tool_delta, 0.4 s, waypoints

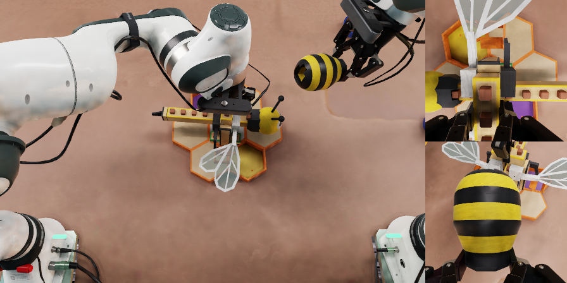R 301 742 475, -42 88 -22, -30 9 95, 57. L 28 848 428, 0 100 -1, -100 0 10, 32. Camera 1042, -1 93 36, 100 2 0

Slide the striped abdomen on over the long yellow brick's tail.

R500500500500500500460 L500499479501499465468
